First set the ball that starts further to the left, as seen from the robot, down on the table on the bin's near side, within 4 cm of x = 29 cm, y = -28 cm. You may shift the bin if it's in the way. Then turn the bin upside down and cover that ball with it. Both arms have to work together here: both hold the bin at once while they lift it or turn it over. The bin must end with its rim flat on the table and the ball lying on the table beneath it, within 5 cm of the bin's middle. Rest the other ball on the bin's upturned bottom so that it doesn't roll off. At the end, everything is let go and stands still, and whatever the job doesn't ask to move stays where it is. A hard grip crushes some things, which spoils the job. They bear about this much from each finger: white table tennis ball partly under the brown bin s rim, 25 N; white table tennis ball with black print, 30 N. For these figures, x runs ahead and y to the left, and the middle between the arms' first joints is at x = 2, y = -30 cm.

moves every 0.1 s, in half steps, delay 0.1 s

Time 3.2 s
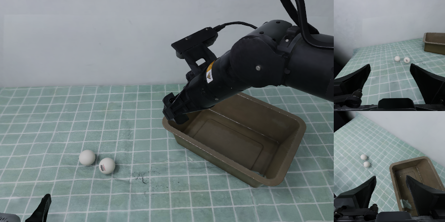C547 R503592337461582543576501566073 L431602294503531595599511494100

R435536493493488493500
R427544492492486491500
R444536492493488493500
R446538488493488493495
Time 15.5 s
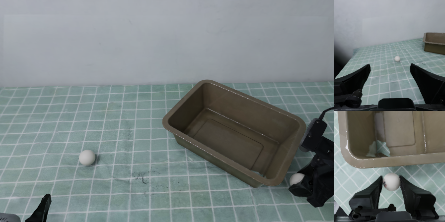C547 R568633315470593522565503576039 L431602294503531595599511494100

R492526498
R492522496
R494516494
R496514493
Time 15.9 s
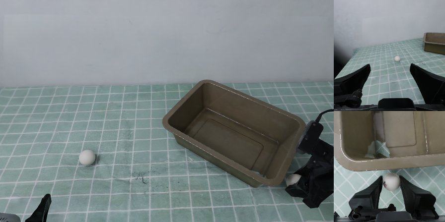C547 R567635315470592524565502576039 L431602294503531595599511494100

R497512492
R497512492
R497512492
R497510492
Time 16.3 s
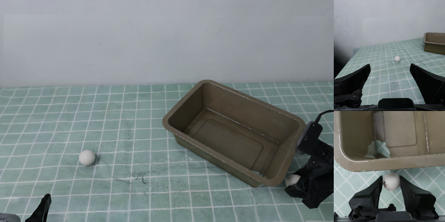C547 R567636315469592523565502576039 L431602294503531595599511494100

R498506497
hold
hold
hold
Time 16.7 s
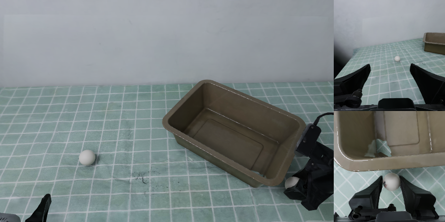C547 R567637314469593522565504576039 L431602294503531595599511494100

hold
R500500500500500500517
R500500500500500500517
R500500500500500500510
hold
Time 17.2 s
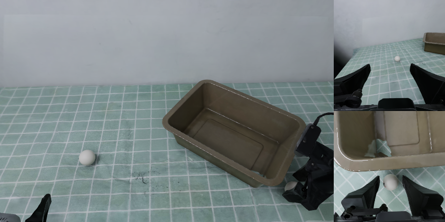C547 R567637314469593522565504576055 L431602294503531595599511494100

hold
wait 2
R508470494501504502500 L502496503493500500500
R517442486501510502500 L504490507484500498500
R522428483502512503500 L506486508480502499500
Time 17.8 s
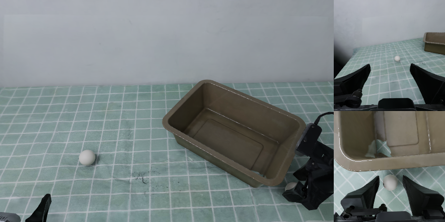C547 R567635314469592523566503575056 L431601295502533594599511494100

R524422489499520503500 L508484512473502499492
R523422499499526503500 L508486516468502500492
R519434507494536506500 L511490524466502499492
R517448510491540508500 L512492528466502499495
